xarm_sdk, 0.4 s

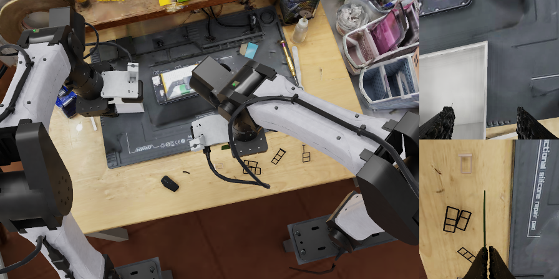R 215 -87 79, -1 -1 -100, 100 -4 -1, 5. L 368 158 61, -5 -20 -98, -98 20 1, 50. Camera -3 -2 868, 29 -2 -96, -23 -97 -5
right.set_servo_cartesian([215.3, -86.7, 79.3, -179.4, 0.5, 87.8])
right.set_gripper_position(41)
left.set_servo_cartesian([368.3, 157.8, 61.5, 179.6, -11.7, -101.5])
left.set_gripper_position(450)

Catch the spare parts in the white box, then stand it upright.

right.set_servo_cartesian([215.4, -86.7, 79.3, -179.5, 0.5, 87.8])
right.set_gripper_position(3)
left.set_gripper_position(78)
